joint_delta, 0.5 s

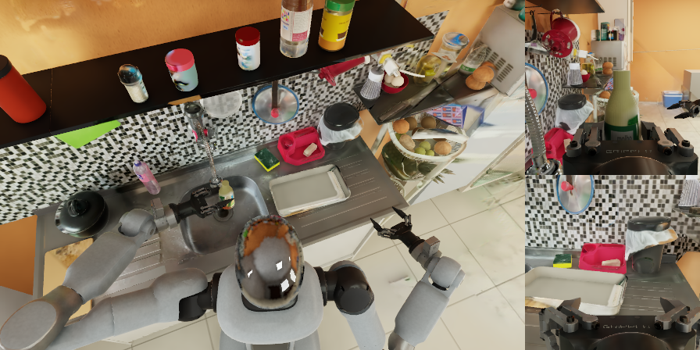R joints -105 67 98 117 29 -26 -72, 305 -455 175, 88 37 -28, 39 -92 2, 102. L joints 31 36 18 -137 -100 -17 43, 316 117 364, 40 -91 -12, -91 -41 -1, 46. Camera -177 11 1243, 54 -1 -84, -5 -100 -2

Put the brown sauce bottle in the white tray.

L605333476483650495343481
